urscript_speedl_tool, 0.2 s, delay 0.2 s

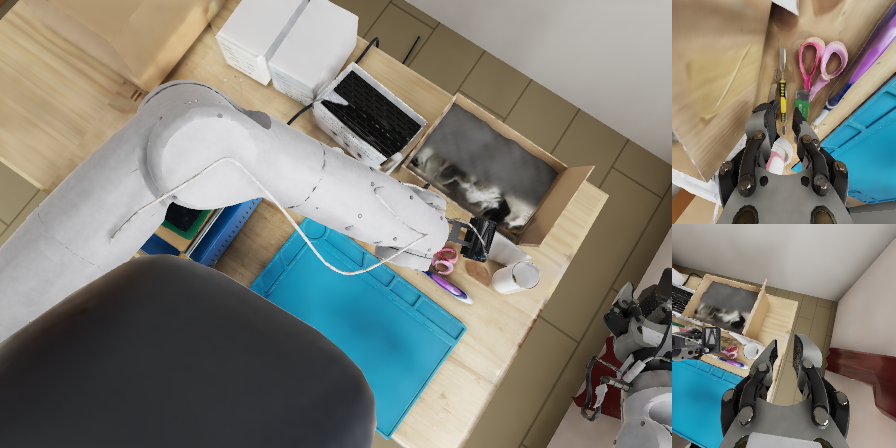R 403 694 53, 25 58 78, 95 2 -32, 21. L 150 910 177, 21 96 17, -27 23 -93, 17. Camera 941, 0 98 21, 100 0 0

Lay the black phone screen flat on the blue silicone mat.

speedl(in_tool([0.000, 0.000, 0.000, 0.00, 0.00, 0.00]), a=5) # right
rq_move(212) # right
speedl(in_tool([0.008, -0.010, 0.010, -0.08, 0.07, 0.02]), a=5) # left
rq_move(217) # left
